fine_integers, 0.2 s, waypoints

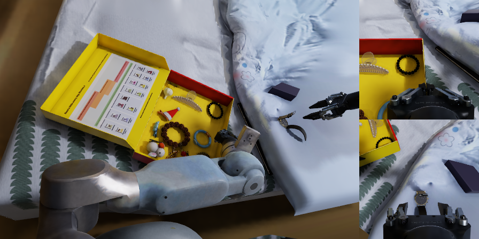R 425 -521 198, 21 17 -96, 62 -78 0, 62. L 420 -262 62, 63 -41 -66, -50 -87 7, 3. Camera 156 204 718, 39 -39 -84, -17 -92 35
42531,-52149,19835,-28595,-9954,-3939,6223,42042,-26246,6214,25588,-6350,11226,294

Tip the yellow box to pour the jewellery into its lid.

42546,-52131,19845,-28592,-10079,-3981,6254,44712,-27051,8189,25645,-4930,11112,0
